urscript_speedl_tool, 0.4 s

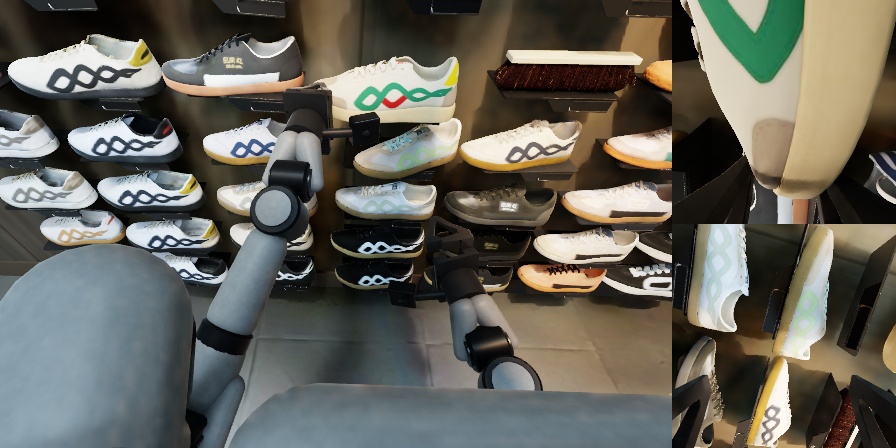R 179 445 376, -12 11 99, -27 -96 7, 88. L -27 267 543, 18 -1 98, 4 100 0, 37. Base. Camera 622, 0 73 68, 100 0 0

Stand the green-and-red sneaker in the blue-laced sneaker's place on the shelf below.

speedl(in_tool([0.001, 0.000, -0.005, 0.01, 0.00, -0.03]), a=5) # right
rq_move(3) # right
speedl(in_tool([0.004, 0.129, -0.046, 0.05, 0.05, -0.02]), a=5) # left
rq_move(191) # left
set_base([0.000, 0.000, 0.000])
